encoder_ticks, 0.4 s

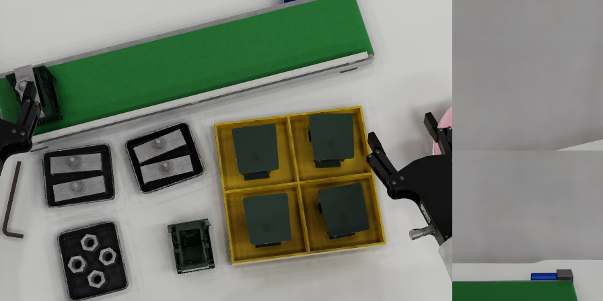R joints -38 115 -125 -91 18 -17 -10, 333 -211 139, 94 10 -32, 11 -99 1, 62. L joints -1 -99 120 78 -25 10 -12, 472 218 171, 90 -32 -31, -33 -94 1, 51. Camera 166 35 950, 23 -5 -97, -22 -97 0
1617,3358,620,1009,2252,1856,1937,62,2039,927,3416,2931,1765,2161,1910,51

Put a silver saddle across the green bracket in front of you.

1491,3356,560,914,2227,1936,1895,62,2000,1022,3470,3007,1733,2057,1865,24
